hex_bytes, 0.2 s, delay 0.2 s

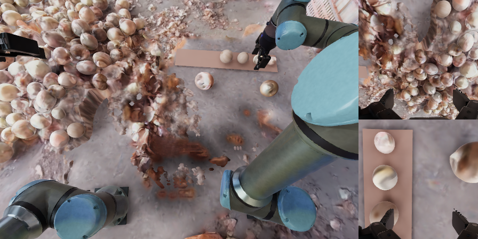R 363 637 524, 0 100 0, -8 -1 -100, 87. L -361 307 269, -2 86 51, -100 2 -8, 88. Camera 735, 0 94 34, 100 0 0

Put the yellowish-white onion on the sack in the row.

8DA95F833800800800012800800800800800800000
